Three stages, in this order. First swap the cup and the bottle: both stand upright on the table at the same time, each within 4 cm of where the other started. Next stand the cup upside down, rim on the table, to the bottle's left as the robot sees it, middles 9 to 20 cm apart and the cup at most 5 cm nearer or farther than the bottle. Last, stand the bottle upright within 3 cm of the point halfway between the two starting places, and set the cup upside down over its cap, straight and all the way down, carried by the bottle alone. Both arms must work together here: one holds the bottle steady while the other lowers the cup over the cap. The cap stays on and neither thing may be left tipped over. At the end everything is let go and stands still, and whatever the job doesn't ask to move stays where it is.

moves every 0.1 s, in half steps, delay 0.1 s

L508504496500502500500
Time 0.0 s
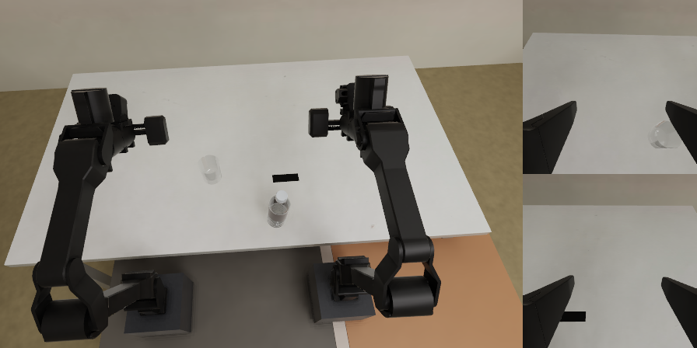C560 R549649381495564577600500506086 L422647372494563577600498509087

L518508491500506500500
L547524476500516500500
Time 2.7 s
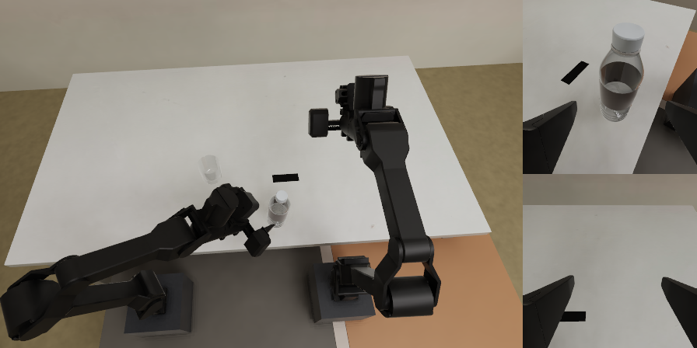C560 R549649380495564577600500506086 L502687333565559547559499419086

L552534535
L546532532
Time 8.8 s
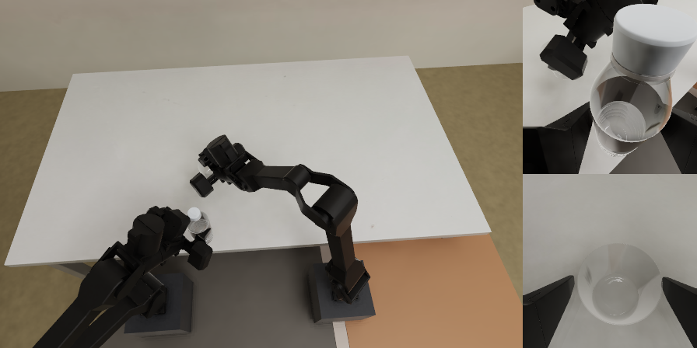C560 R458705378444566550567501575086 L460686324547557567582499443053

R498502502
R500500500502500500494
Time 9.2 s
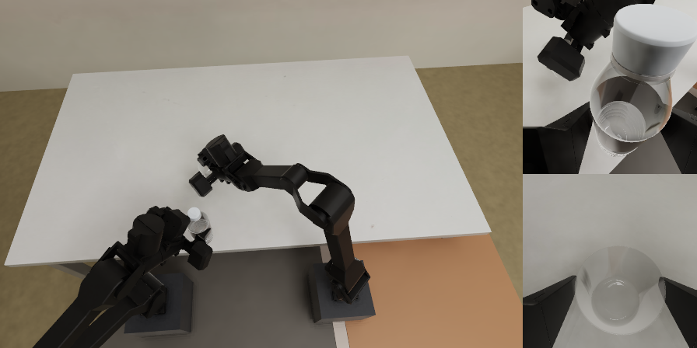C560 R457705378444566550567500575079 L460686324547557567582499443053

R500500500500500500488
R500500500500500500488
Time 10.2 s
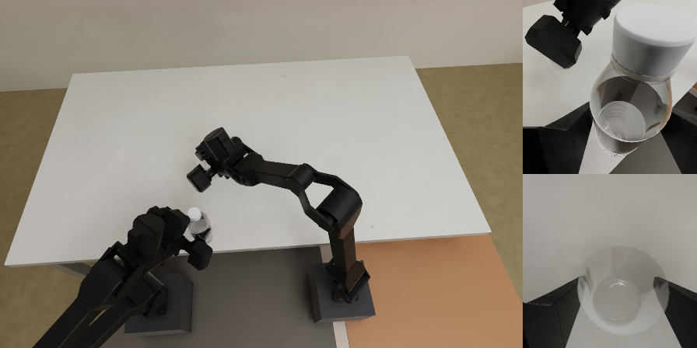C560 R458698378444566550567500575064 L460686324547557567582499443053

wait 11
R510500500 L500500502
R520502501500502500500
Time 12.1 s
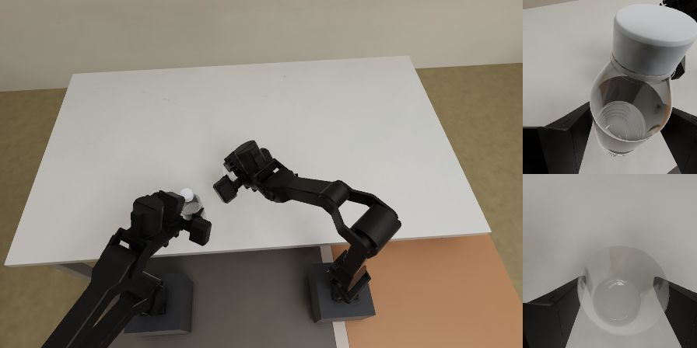C560 R483700367448566554573500569064 L451687342527558577594499467053

R596508421500504500500 L492502615502484500500
R594508417500504500500 L516498617502494498500
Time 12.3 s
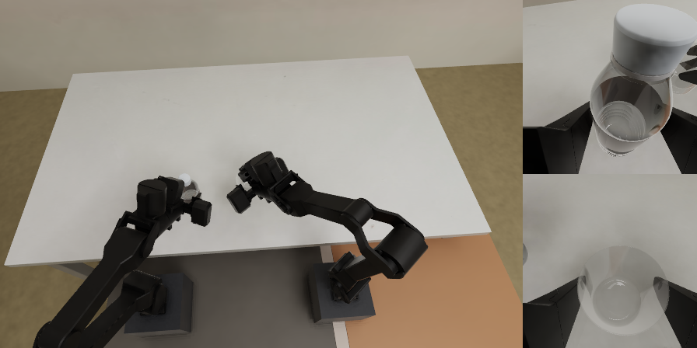C560 R493700360449566556574500567064 L449688353521559578597499474053

R586506414 L534498616
R578506412 L542498612500502500500
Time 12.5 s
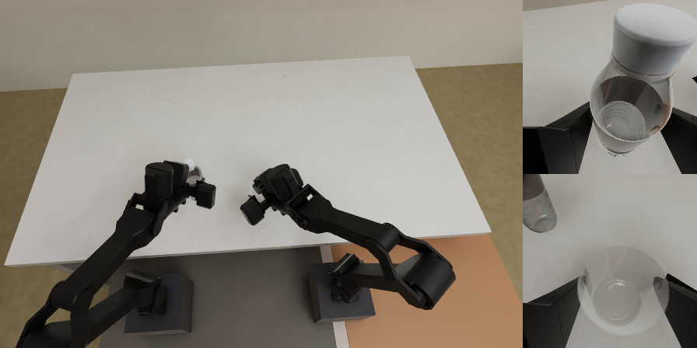C560 R501700351450566556575500566064 L453688365522559578597499474053

R555510431 L536506588500504500500
R535518448500496500500 L527512569
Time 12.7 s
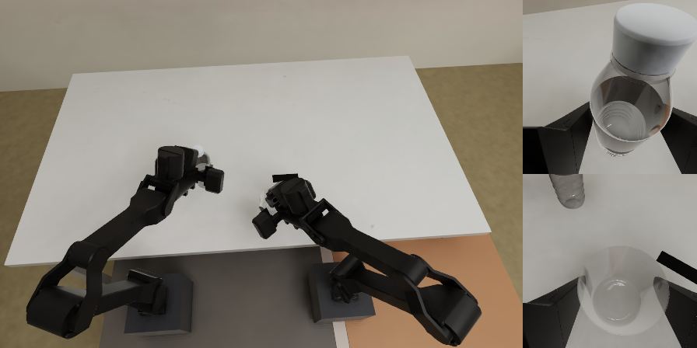C560 R508701343450566556574500567064 L457689374522559578596499473053

R517522473 L516524537
R507530490 L507526516
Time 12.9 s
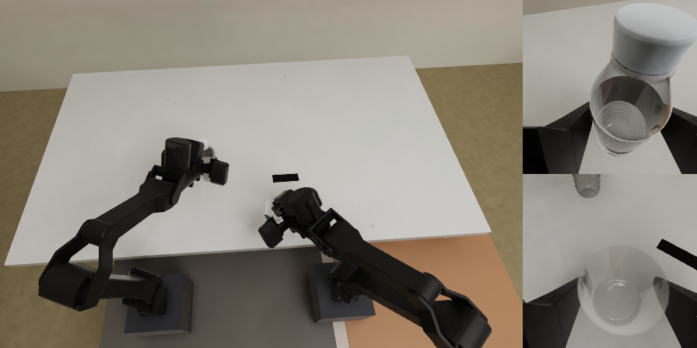C560 R510703340449566555574500567064 L459691379523559577596499472053

R500522498 L500522504
R500512500 L500516502
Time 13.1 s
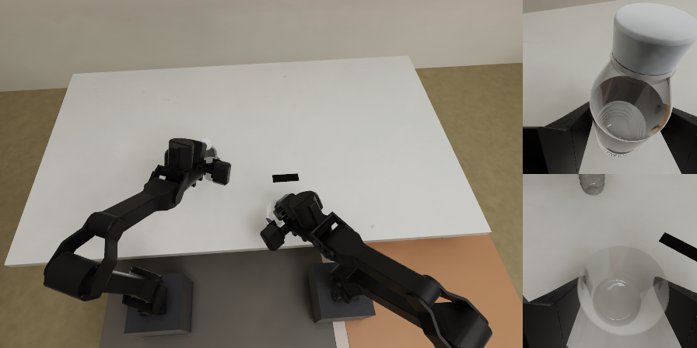C560 R510705340449565556574500568064 L459694379523559577596499472053

L500506502
L498504500
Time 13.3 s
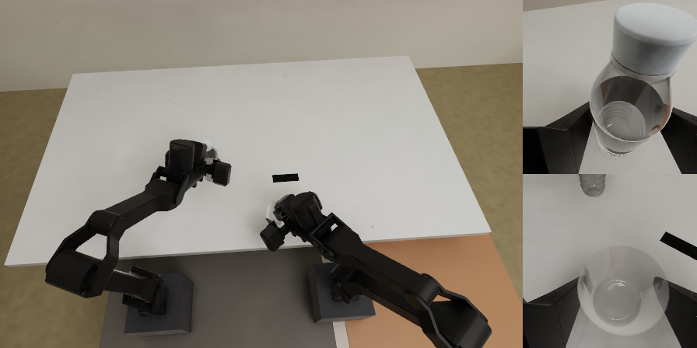C560 R509705340448565556574500568064 L459695379523559577596499472053

R500502498500500498516 L498500500502502500514
R500502500500500500516 L498502500500500500513
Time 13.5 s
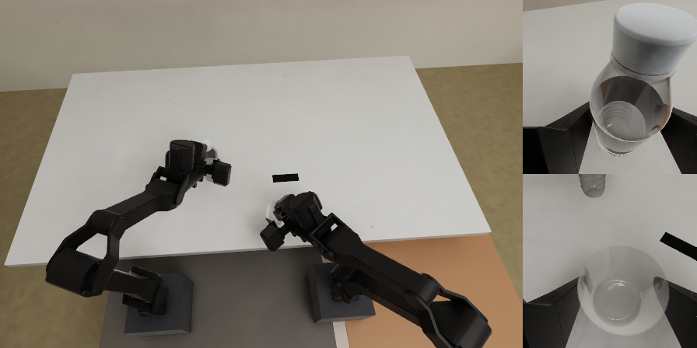C560 R509705340448565556574500568068 L459695379523559578596499473057

R500502500498500500511 L498502500500500500508
hold
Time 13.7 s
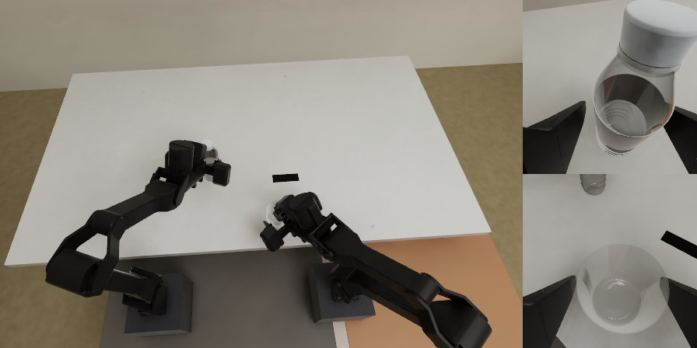C560 R510706340449566556574500567077 L459695379523559577596499472063

hold
hold
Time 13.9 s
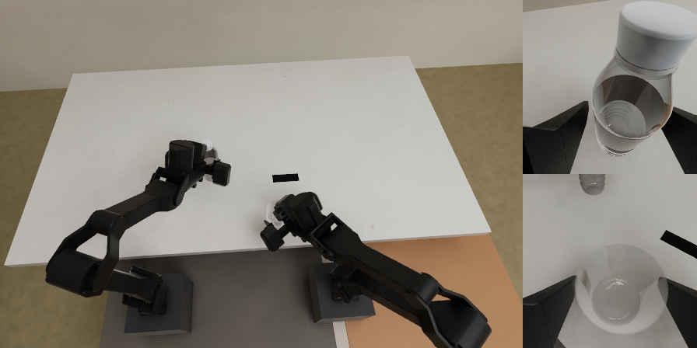C560 R510706340449566555574500568079 L459695379523559578596499472064

hold
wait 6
L500500500500500500522
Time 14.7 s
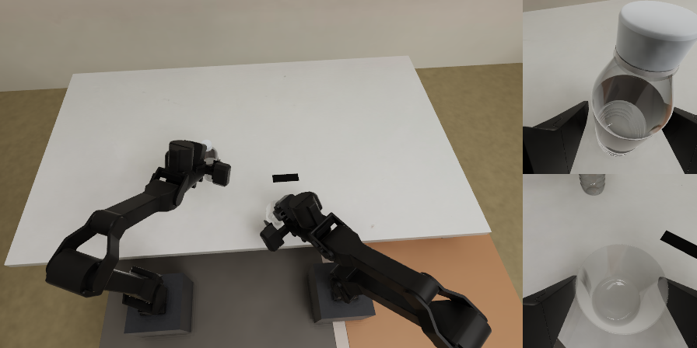C560 R510706340449566555574500568079 L459695379523559578596499472064

L500500500500500500522
R502502500500500500494 L496490490500500500509
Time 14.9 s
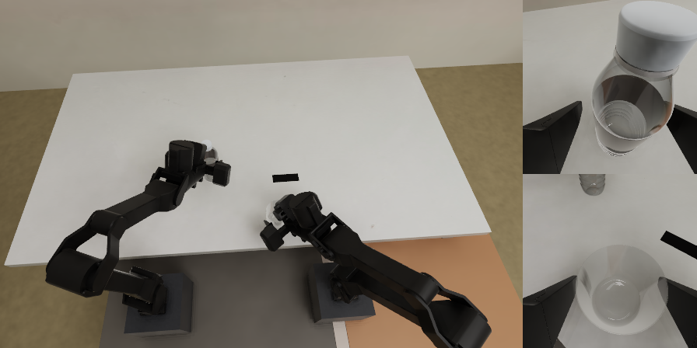C560 R510706340449566555574500568079 L459695379523559578596499472088

R500500498500500500494 L493484478
R500502498500500500488 L488472459
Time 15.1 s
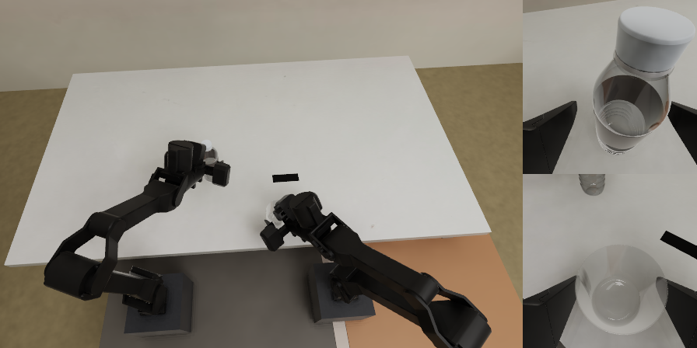C560 R510706340449566555574501568071 L458693377523559578596499472086

R500500500500500500488 L485460443500498498500
R502502500500500500488 L493462444501494482500
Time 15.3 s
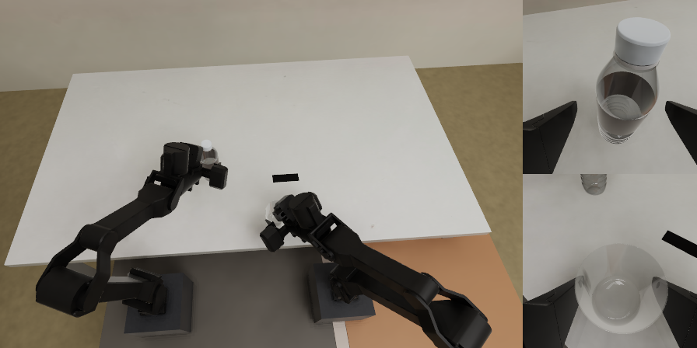C560 R510706340449566555574501568065 L457689372523558578596499472086

R500500500500500500488 L504468454502490468500
R500494500500500500488 L514478467501484450500
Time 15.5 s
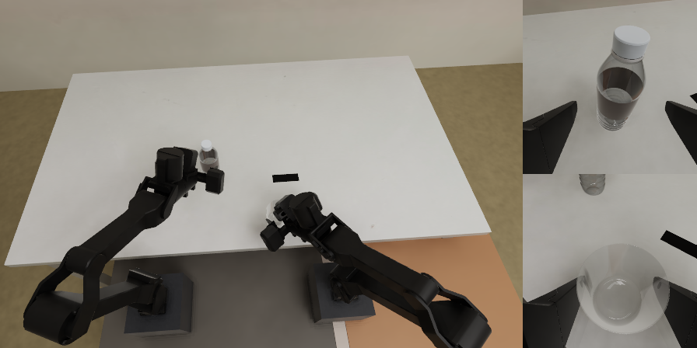C560 R510706340449566555574501568063 L457686367526555579596489476086

R500486500500500500488 L525482477503484438500
R498470504500504504494 L527488481501484432500
